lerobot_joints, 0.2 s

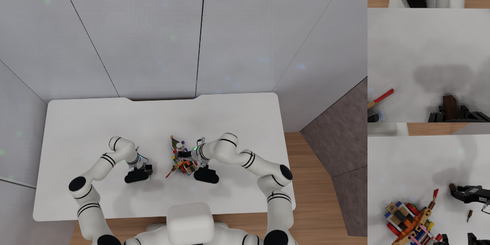R joints 56 102 72 93 61 -86 73, 331 23 204, 12 46 -88, 13 87 47, 34. L joints -47 -93 -50 -56 -78 72 -33, 305 190 24, -14 -18 -97, -12 98 -16, 31. Camera 68 22 1350, 34 -1 -94, -3 -100 0
{"right_j1.pos": 56.4, "right_j2.pos": 102.0, "right_j3.pos": 71.7, "right_j4.pos": 93.0, "right_j5.pos": 61.3, "right_j6.pos": -86.4, "right_j7.pos": 73.3, "right_grip.pos": 55, "left_j1.pos": -47.5, "left_j2.pos": -93.2, "left_j3.pos": -49.9, "left_j4.pos": -56.0, "left_j5.pos": -77.7, "left_j6.pos": 72.3, "left_j7.pos": -32.6, "left_grip.pos": 50}

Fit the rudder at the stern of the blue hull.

{"right_j1.pos": 56.4, "right_j2.pos": 102.0, "right_j3.pos": 71.7, "right_j4.pos": 93.0, "right_j5.pos": 61.3, "right_j6.pos": -86.4, "right_j7.pos": 73.3, "right_grip.pos": 56, "left_j1.pos": -47.4, "left_j2.pos": -94.0, "left_j3.pos": -49.7, "left_j4.pos": -55.1, "left_j5.pos": -77.4, "left_j6.pos": 71.7, "left_j7.pos": -32.3, "left_grip.pos": 48}
